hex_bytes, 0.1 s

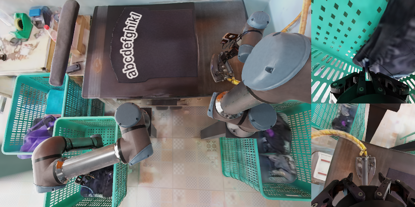R 363 883 485, 0 100 0, -96 0 -27, 87. L -657 1323 -201, -42 85 -32, 61 0 -79, 9. Camera 1036, -8 96 26, 100 8 0

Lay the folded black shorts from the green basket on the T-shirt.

8008008008008008000157D88017BF800800800FEE
